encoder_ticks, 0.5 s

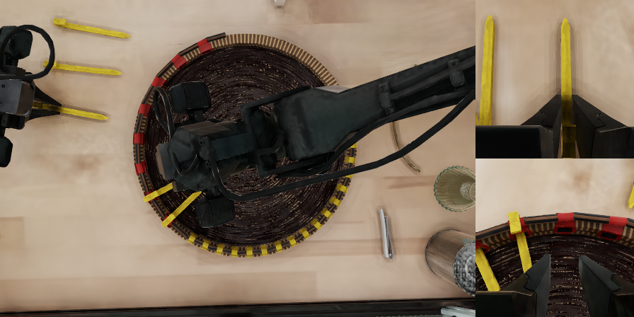R joints 14 125 85 -7 3 3, -132 82 61, -13 67 -73, 98 19 0, 20. L joints -14 48 6 -13 -1 -2, -47 265 17, -12 -56 -82, -98 21 1, 7. Camera -127 -4 701, 0 -1 -100, -2 -100 1
2212,3473,3016,1971,2081,2079,20,1892,2599,2115,1897,2031,2029,7

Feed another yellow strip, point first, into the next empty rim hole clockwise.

2208,3543,3086,1972,2079,2077,21,1577,2718,2274,1784,1799,1655,0
